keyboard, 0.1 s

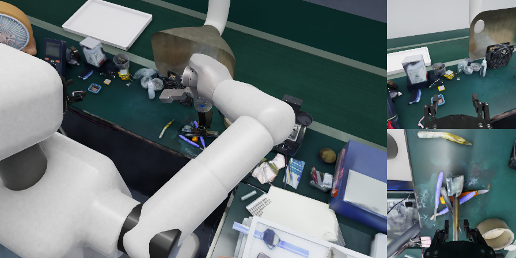R 32 902 544, 9 99 -5, 38 1 93, 31. L -426 827 669, 63 27 73, 75 3 -66, 70. Camera 966, -1 86 52, 100 1 0

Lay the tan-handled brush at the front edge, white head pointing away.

R> f4
